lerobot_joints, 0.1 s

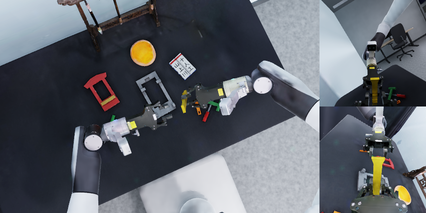R joints 62 50 -93 -72 38 -41 35, 449 -78 136, 12 95 -28, 87 4 49, 18. L joints -38 29 52 -61 -33 -44 -62, 431 5 170, -1 -100 1, -87 0 -49, 32. Camera 332 64 1274, 11 -4 -99, -34 -94 0
{"right_j1.pos": 61.8, "right_j2.pos": 50.0, "right_j3.pos": -93.0, "right_j4.pos": -72.3, "right_j5.pos": 38.0, "right_j6.pos": -41.0, "right_j7.pos": 35.3, "right_grip.pos": 26, "left_j1.pos": -37.9, "left_j2.pos": 29.3, "left_j3.pos": 51.7, "left_j4.pos": -60.6, "left_j5.pos": -33.1, "left_j6.pos": -43.6, "left_j7.pos": -61.6, "left_grip.pos": 46}

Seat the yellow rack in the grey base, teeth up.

{"right_j1.pos": 58.5, "right_j2.pos": 49.6, "right_j3.pos": -89.8, "right_j4.pos": -71.5, "right_j5.pos": 38.6, "right_j6.pos": -43.2, "right_j7.pos": 35.1, "right_grip.pos": 0, "left_j1.pos": -38.1, "left_j2.pos": 29.4, "left_j3.pos": 52.2, "left_j4.pos": -60.6, "left_j5.pos": -33.3, "left_j6.pos": -43.7, "left_j7.pos": -61.3, "left_grip.pos": 45}
